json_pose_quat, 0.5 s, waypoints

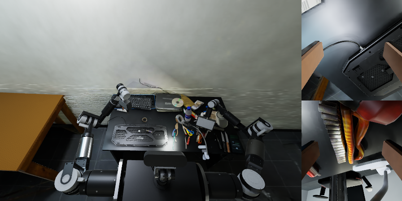R 418 -391 45, -49 13 -86, -41 -91 9, 65. L 570 277 161, 0 0 -100, -64 -76 0, 59. Camera -112 61 1129, 64 0 -77, 2 -100 2
{"right": {"position": [0.418, -0.391, 0.045], "rotation": [0.010, -0.941, 0.212, 0.262], "gripper": 0.065}, "left": {"position": [0.570, 0.277, 0.161], "rotation": [0.002, 0.939, -0.343, 0.001], "gripper": 0.059}}

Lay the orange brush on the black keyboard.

{"right": {"position": [0.414, -0.390, 0.025], "rotation": [0.010, -0.941, 0.213, 0.263], "gripper": 0.056}, "left": {"position": [0.571, 0.277, 0.161], "rotation": [0.002, 0.940, -0.341, 0.000], "gripper": 0.060}}
